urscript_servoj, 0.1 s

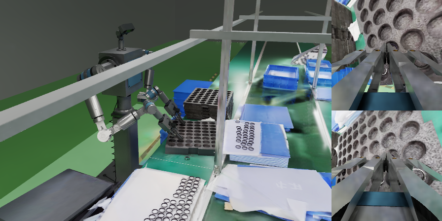R joints 117 -80 -121 -102 29 80 41, 432 -45 62, 47 43 -77, 6 -89 -46, 1. L joints -87 -103 161 -106 48 124 -34, 369 223 62, 43 39 -81, -11 -87 -48, 1. Camera 930 -1745 909, -31 89 -34, 94 33 0
servoj([2.0419, -1.3942, -2.1089, -1.7813, 0.4976, 1.3904, 0.7154]) # right
rq_move(253) # right
servoj([-1.5229, -1.7966, 2.8153, -1.8468, 0.8413, 2.1582, -0.6009]) # left
rq_move(252) # left

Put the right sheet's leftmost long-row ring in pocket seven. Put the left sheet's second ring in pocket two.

servoj([2.0435, -1.3942, -2.1068, -1.7836, 0.4995, 1.3926, 0.7153]) # right
rq_move(222) # right
servoj([-1.5092, -1.8116, 2.8003, -1.8450, 0.8687, 2.1481, -0.5767]) # left
rq_move(222) # left
